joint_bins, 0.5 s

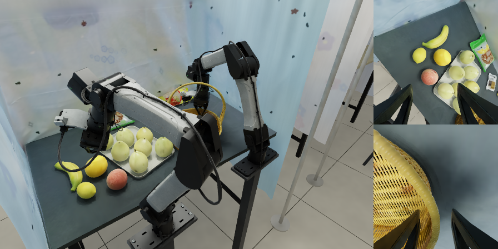R joints -7 115 85 -64 -3 -45, 360 -267 63, -4 6 -100, 61 -79 -7, 45. L joints 17 58 70 -69 0 -39, 231 299 260, 52 15 -84, 73 -59 35, 65. Camera -384 459 719, 62 -53 -58, -65 -76 -1

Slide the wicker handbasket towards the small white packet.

128 128 128 129 128 128 119 128 128 128 128 128 128 166
